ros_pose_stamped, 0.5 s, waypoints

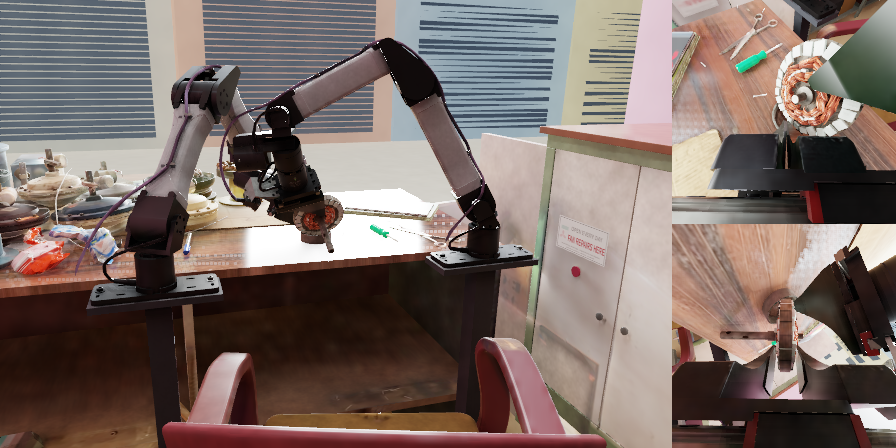R 209 -24 88, 50 -27 -82, 86 3 51, 30. L 270 -19 35, -53 -77 -36, -82 57 -1, 0. Camera -891 276 375, 92 -29 -27, -30 -96 1
right_pose: {position: {x: 0.2093, y: -0.0239, z: 0.0884}, orientation: {x: 0.691, y: 0.658, z: 0.092, w: 0.284}}
right_gripper: {position: 0.0300}
left_pose: {position: {x: 0.2699, y: -0.0193, z: 0.0354}, orientation: {x: 0.382, y: -0.731, z: 0.265, w: 0.500}}
left_gripper: {position: 0.0000}

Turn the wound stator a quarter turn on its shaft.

right_pose: {position: {x: 0.2112, y: -0.0337, z: 0.0953}, orientation: {x: 0.672, y: 0.664, z: 0.083, w: 0.318}}
right_gripper: {position: 0.0000}
left_pose: {position: {x: 0.2716, y: -0.0113, z: 0.0283}, orientation: {x: 0.390, y: -0.747, z: 0.245, w: 0.479}}
